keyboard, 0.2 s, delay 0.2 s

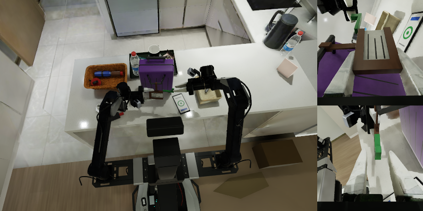R 84 859 550, -96 29 3, 15 39 91, 31. L -55 921 549, 100 0 3, 2 91 -41, 58. Camera 1065, -2 89 46, 100 2 0

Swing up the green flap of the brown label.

R> a3 f2 w1 L> x41
